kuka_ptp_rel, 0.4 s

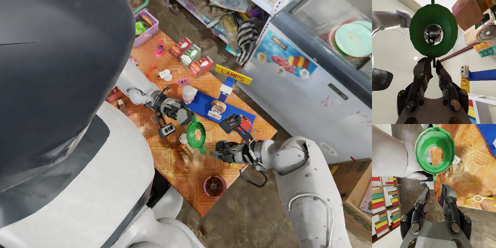R joints 34 -28 -46 -106 28 -49 57, 270 -181 254, -41 61 -68, 82 -9 -57, 28. L joints 20 -55 32 -94 -161 32 -60, 295 -40 269, 16 -92 36, 82 -8 -57, 6. Camera 128 -177 925, 20 19 -96, 71 -71 1

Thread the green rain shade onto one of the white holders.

R: PTP_REL {A1 -2.24, A2 -1.69, A3 0.54, A4 -0.63, A5 -2.27, A6 1.46, A7 -2.80}
L: PTP_REL {A1 0.09, A2 0.01, A3 -0.10, A4 0.05, A5 0.01, A6 0.07, A7 0.04}
L: GRIP(0.0)
